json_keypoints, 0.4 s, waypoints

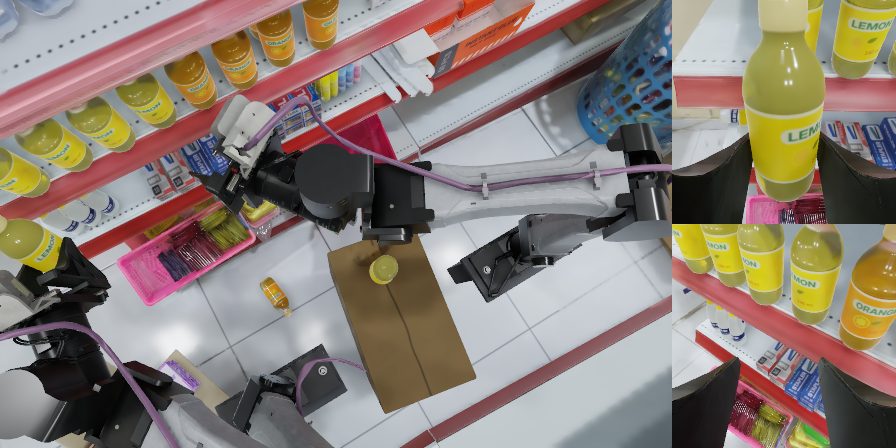R 326 150 751, 83 56 -2, 56 -83 0, 59. L 322 388 720, 100 -1 0, -1 -100 1, 45. Camera 78 109 1229, 18 -11 -98, -50 -87 0
{"right": {"points": [226.6, 82.9, 752.5, 303.6, 183.0, 750.8, 347.9, 117.9, 750.5]}, "left": {"points": [201.7, 389.4, 720.0, 321.3, 355.2, 720.7, 322.2, 420.3, 720.3]}}

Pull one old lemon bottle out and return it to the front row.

{"right": {"points": [238.5, 140.1, 719.0, 331.5, 222.9, 739.8, 361.3, 150.9, 746.4]}, "left": {"points": [202.4, 394.1, 730.3, 322.4, 383.6, 731.8, 322.4, 403.6, 731.6]}}
